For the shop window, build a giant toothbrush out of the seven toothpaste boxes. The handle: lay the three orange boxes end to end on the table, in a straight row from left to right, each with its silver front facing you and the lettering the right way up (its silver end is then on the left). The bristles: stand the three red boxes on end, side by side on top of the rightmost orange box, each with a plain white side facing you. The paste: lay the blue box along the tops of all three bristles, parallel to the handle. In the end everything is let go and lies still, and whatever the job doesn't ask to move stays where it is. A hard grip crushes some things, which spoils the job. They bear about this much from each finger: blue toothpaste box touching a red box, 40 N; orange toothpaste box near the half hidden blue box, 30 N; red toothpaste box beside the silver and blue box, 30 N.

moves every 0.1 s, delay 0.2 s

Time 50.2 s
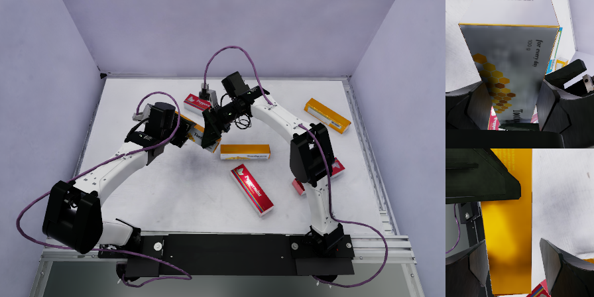C560 R482701372417552482524564573059 L471698382522563575549427548044

R500497499500500500488
R500497499500499500488
R500498500501500500488
R501499501501500499488
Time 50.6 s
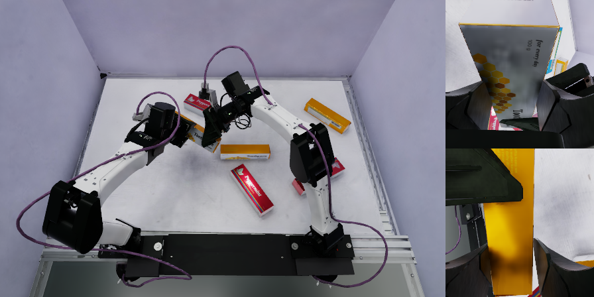C560 R481700371416551482524564573043 L471698382522563574549427548044

R501499501501500499488
R501498501501500500488
R501498501501500500494
R501498501501500500494
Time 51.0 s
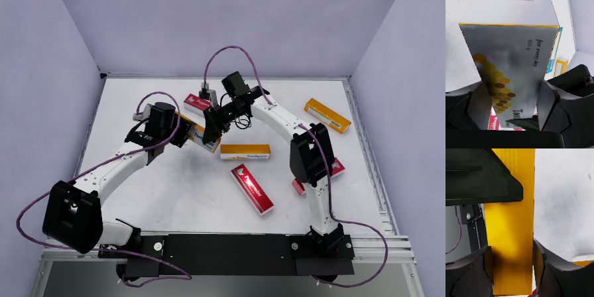C560 R481700371416551482524564573039 L471698382522563574549427548044

R500498500501500500494
R500498500501500500504
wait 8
L500499500500500500540
L500499500500500500540
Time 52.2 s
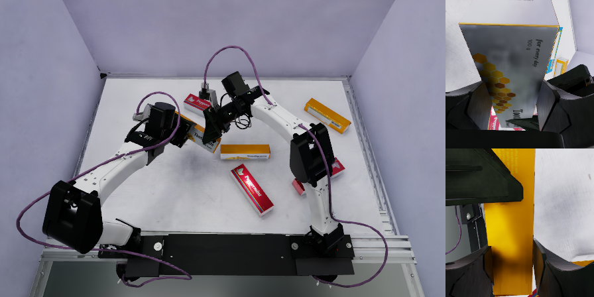C560 R481700371416551482524564573039 L471698382522563574549427548044

R500498500 L500500500500500500538
R499496501 L500500500500500500510
R498496501 L500499500500500500506
R498496501
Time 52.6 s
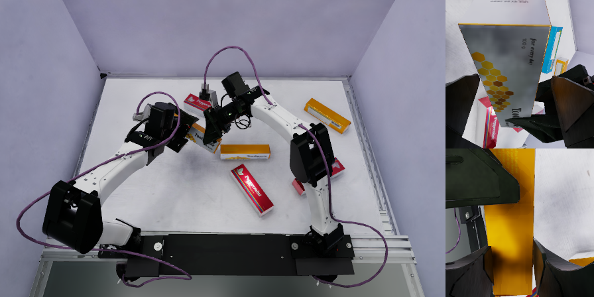C560 R482701371417553482525564573039 L471698382522563574549427548088

R498496500
R498496501
R498496501 L499495495
R498497501 L497491490
R498498500 L494480477
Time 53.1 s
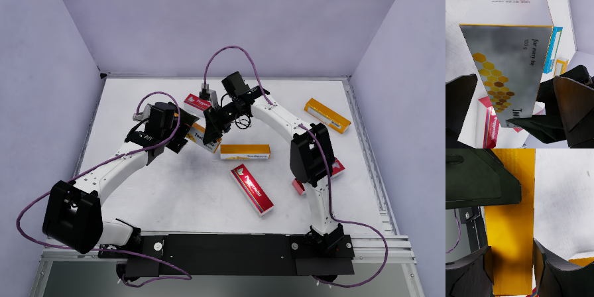C560 R482701371417553483525564573039 L471698382522563574549427548091

L491469465
R501504506 L489457461
R503510511 L488451462
R492520514508496495500 L488448465496499502500
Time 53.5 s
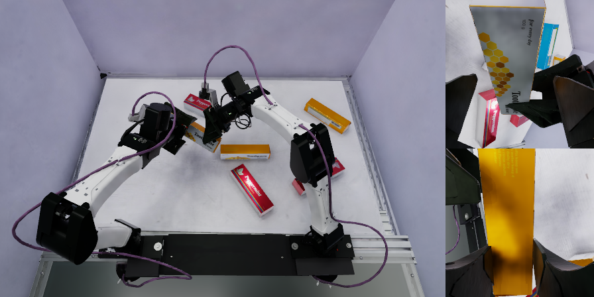C560 R482700372417552483525563574039 L469692377523561576548426546091

R481531515517492490500 L488448466495499502500
R472544515525489483500 L485452461494499503500
R469560509529487476500 L482456457493499503500
R471565501532484471500 L481460454493499503500
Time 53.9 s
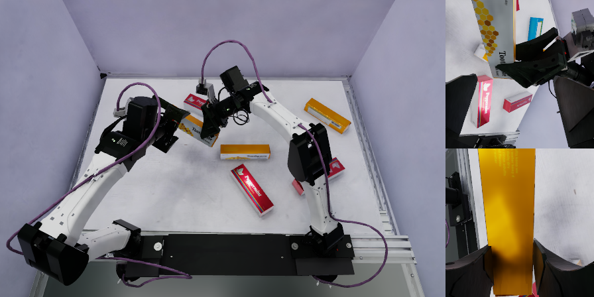C560 R478698377416553487521552583039 L466672369523559577548424544091

R477564502535484469500 L481462454493499503500
R497565505531485469500 L491488476494499502500
R513567509528487469500 L502513499494499502500
R531566511517492474500 L509532514493499503500
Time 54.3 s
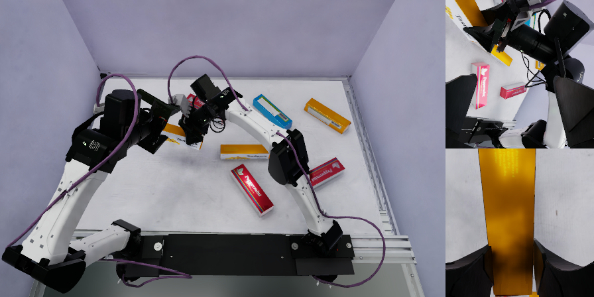C560 R464709375431572496509514599039 L462654358523559578548424544091

R541565513509496479500 L512535520494499502500
R543561510502500484500 L511524519
R537541511502502490500 L509515516
R524517514505502496500 L506504508
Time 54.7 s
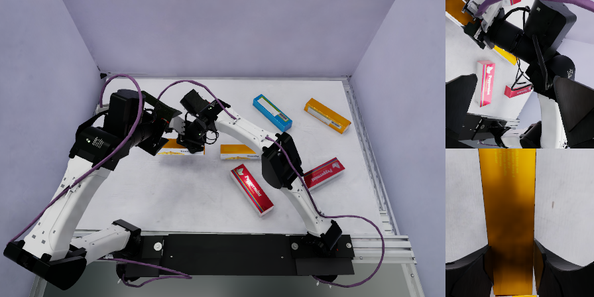C560 R469724374444583498500502600039 L463662361522564573550428548091

R515503513506502499500 L504499506503499499500
R508498510506502499500 L503501503
R508501507504502498500 L502503502
R510507505502502496500 L502503502
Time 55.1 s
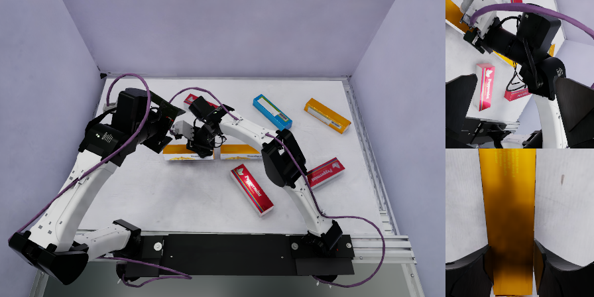C560 R476731375448585498500502600039 L465664364522564574550428548091

R511510503501502495500 L502503501
R512511503500503495500 L501503501
R512511503500503495500 L501503501
R511509502500503495500
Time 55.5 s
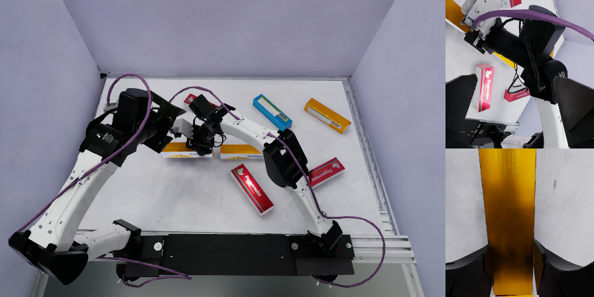C560 R475729376446584500499499600039 L465664364521564574550428548091

R508505503500502497500
R505502502
R503502500
R502502499
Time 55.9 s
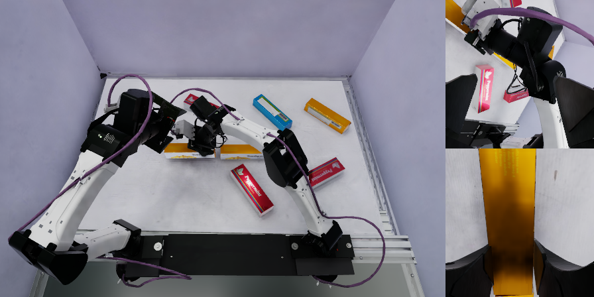C560 R477731377449586502501499600039 L465665364521564574549427548091

R500501498
hold
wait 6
R502502499
R504504500
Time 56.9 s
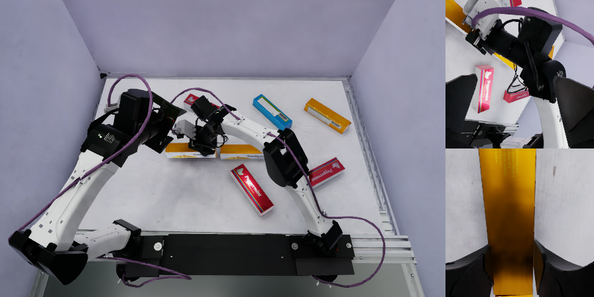C560 R478732377450586502502499600039 L465665364521564574549428548091

R506507501
R508508502
R506505505502500502500
R503502507503500503500
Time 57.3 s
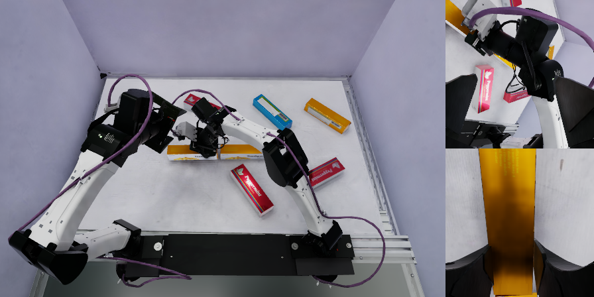C560 R480735376452588500502502600039 L465665364521564574549428548091

R500499507504500503500
R500501506503500502500
R500501506503500502500
R500501506503500502500
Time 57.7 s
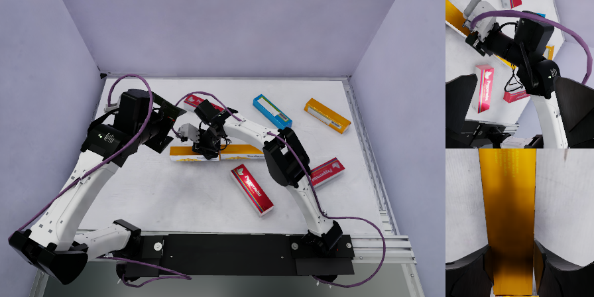C560 R481736376451587500502501600039 L465665364521564574549428548091

R500501505
R500500505
R500500505
R500500505
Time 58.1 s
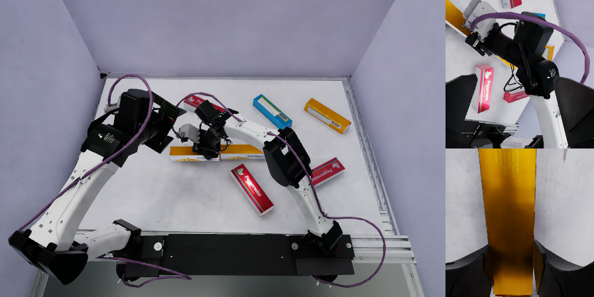C560 R481737376451587501502500600039 L465665364521564574549428548091

R500500505
R500500505
R500500504
R500499503
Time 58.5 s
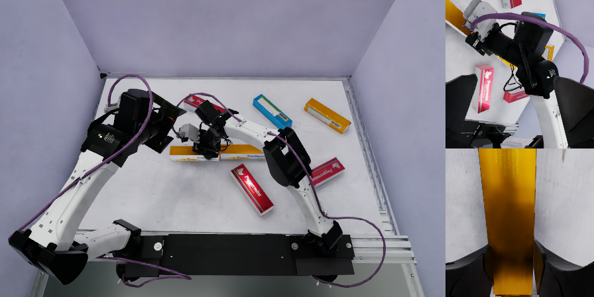C560 R481737377450587502502500600039 L465665364521564574549428548091

hold
hold
hold
hold
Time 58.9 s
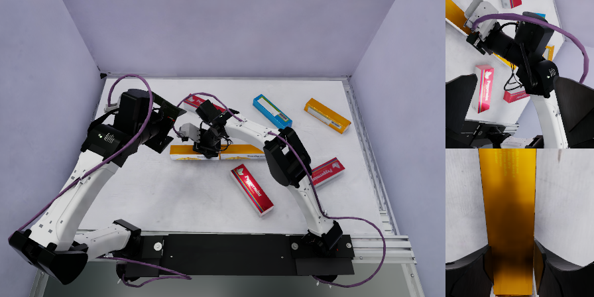C560 R481737378450586502502499600039 L465665364521564574549428548091

R500500500500500500540
R500500500500500500540
R500500499499500500540
R501502498499500499515
R502503498498500499511
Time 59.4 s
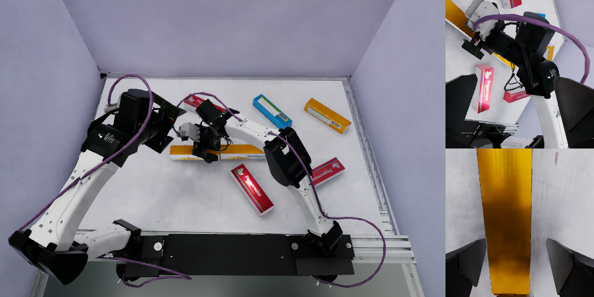C560 R481736378449586503502498600079 L465665364521564574549428548091

R502503498
R502503498
R502503498
R501503498
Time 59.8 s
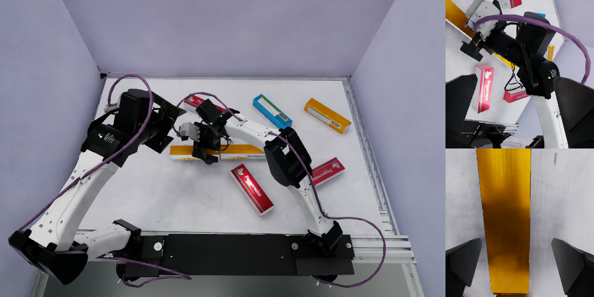C560 R481736378449586503502498600091 L465665364521564574549428548091

R503495498
R504487499
R509467500
R512447501
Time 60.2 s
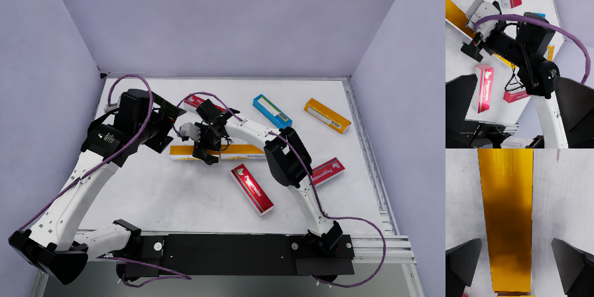C560 R482736377450587502503499600091 L465665364521564574549428548091

R533440511502502502500
R553442519503504502500
R573458523502506501500
R584478522500507500500
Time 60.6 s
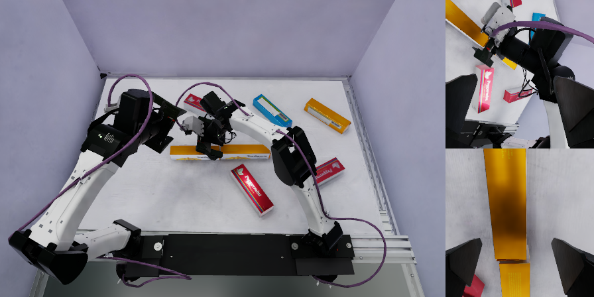C560 R490722381450586505505498600091 L465665364521564574549428548091

R587497513497506498500
R584505507496505499500
R579503508498506500500
R577498512500507501500
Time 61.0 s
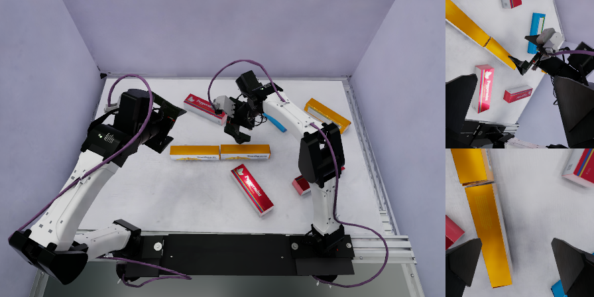C560 R515715389451586512516495599091 L465665364521564574549428548091

R574493520502509502500
R572493524502510502500
R571494528502511502500
R569492533502512502500
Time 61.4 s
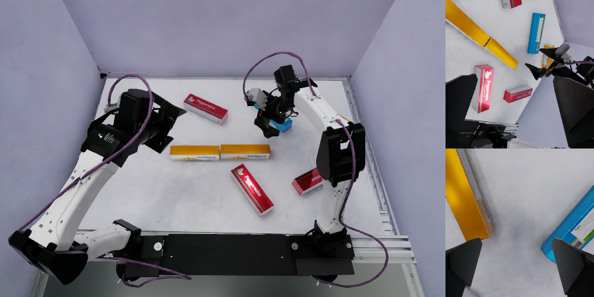C560 R542714396453586519529494596091 L465665364521564574549428548091

R566492539503513503500
R566500540501513503500
R567509533499514502500
R568511530498514502500
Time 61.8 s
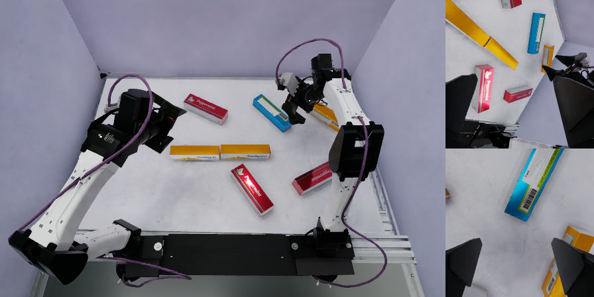C560 R567707408457584533545488588091 L465665364521564574549428548091

R569512524498514502500
R570511521499514502500
R561518512496512503500
R550524506494510504500
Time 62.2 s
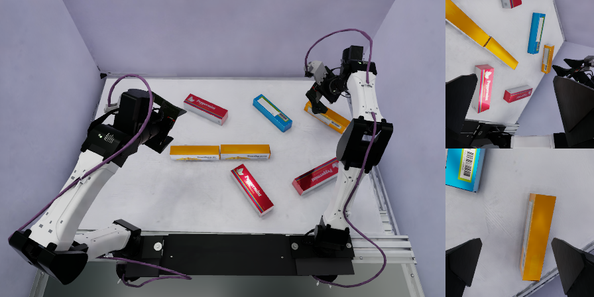C560 R592707418465583543560485578091 L465665364521564574549428548091

R526533502492505505500
R505540499491501505500
R492537497492498505500
R490529499495498504500
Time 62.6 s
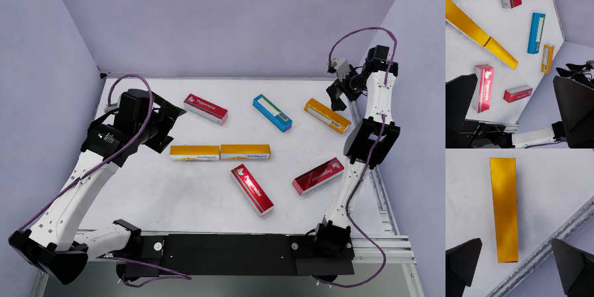C560 R610710421470583547570486570091 L465665364521564574549428548091

R490524500496498504500
R491521501497498503500
R492515503498498503500
R492515503498498503500
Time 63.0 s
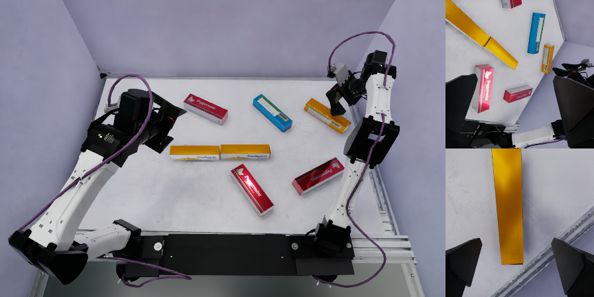C560 R610714420469585543570490571091 L465665364521564574549428548091

R492515503498498503500
R491515503498498503500
R492514503498498502500
R494511503
R495505503
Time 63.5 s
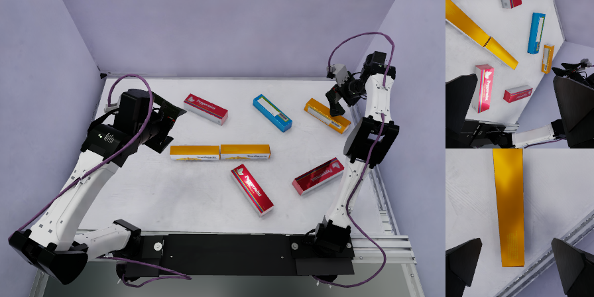C560 R610716420468585542570492571091 L465665364521564574549428548091

R497500503
R499496502
R501495502
R501495502
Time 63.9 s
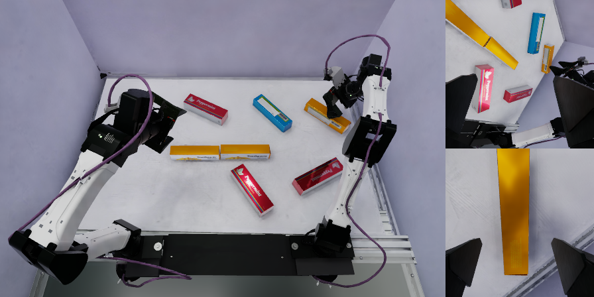C560 R608719420466585540569494572091 L465665364521564574549428548091

R501496501
R501496501
R501497500
R501497500
R501497500
R501497500
R501497500
R500497500
R500498500
hold
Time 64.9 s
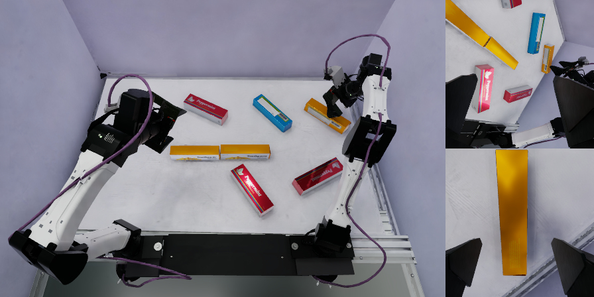C560 R608719420466585541569493572091 L465665364521564574549428548091

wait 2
R499503500499500501500
R498507502
R495520504496500503500
R492534505493500504500
R489547506492500504500
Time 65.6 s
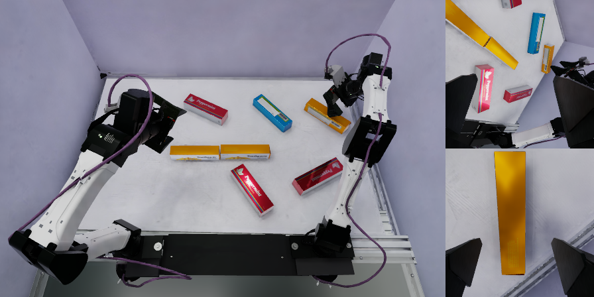C560 R608718421466584542569492572091 L465665364521564574549428548091

R487557502491500504500
R487552499492501504500
R490545500495502503500
R494537501496502503500
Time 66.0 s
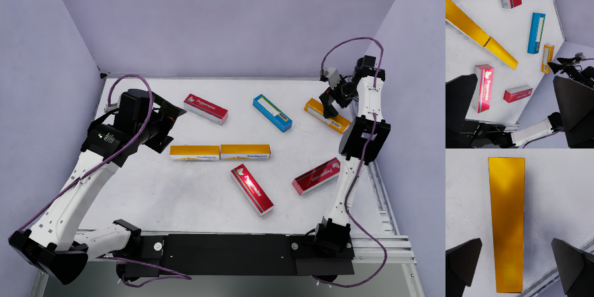C560 R606727424464585538567495574091 L465665364521564574549428548091

R496532500496503503500
R497523500497502502500
R497522497496502502500
R496523495494502503500
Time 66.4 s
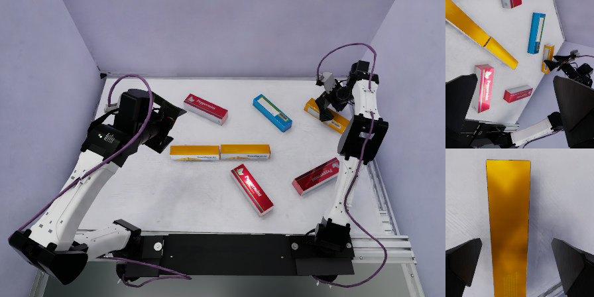C560 R605731425464585539568495574091 L465665364521564574549428548091

R495523493494502503500
R496522493494502503500
R496521493494502503500
R496520493494502503500
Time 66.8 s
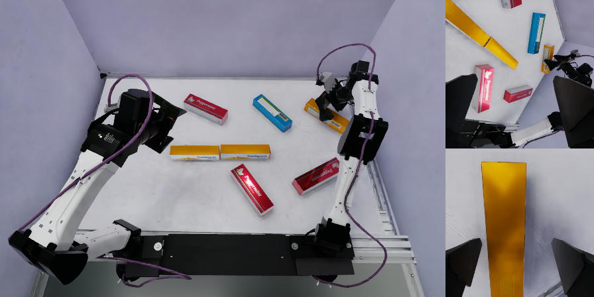C560 R605732426465585540568494573091 L465665364521564574549428548091

R496516494495501502500
R497510496497501502500
R498502498
R500497500
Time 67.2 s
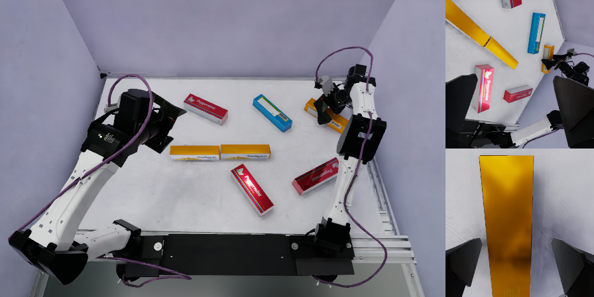C560 R604738424463586536569500572091 L465665364521564574549428548091

R501495501
R501494502
R501494502
R502494502
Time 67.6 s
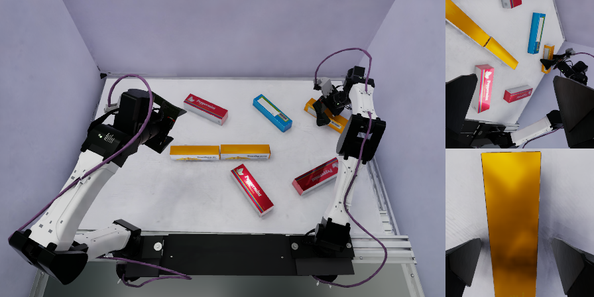C560 R604738424463586535569501572091 L465665364521564574549428548091

R502495502
R502495502
R501495502
R502495502
R502495502
R501495502
R501495501
R501495501
R501495501
R501495501
R501495502501500499494 L500500500500500500495
R501496501501500499494 L500500500500500500495
R501496501501500499488
R501496501501500499488
R501497501501500499488
R501498500501500499488
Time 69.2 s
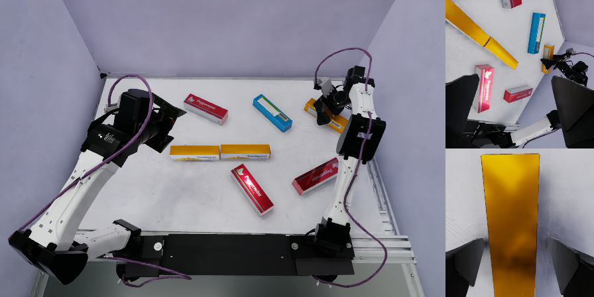C560 R604738424463586535569500572081 L465665364521564574549428548086

R501500500500500499488
R501502499499500500488
R500505498498500500488
R500506497498500500488
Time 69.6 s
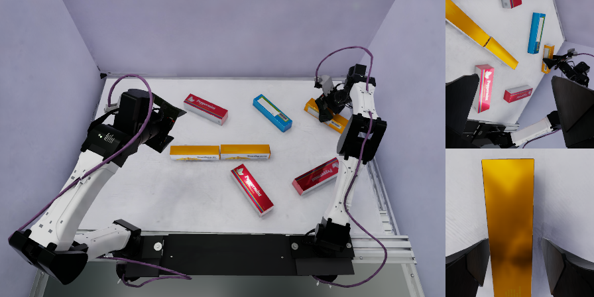C560 R604736425463585537569498572064 L465665364521564574549428548086

R500506498498500500488
R500506498498500500488
R500505498498500500488
R500505499499500500488
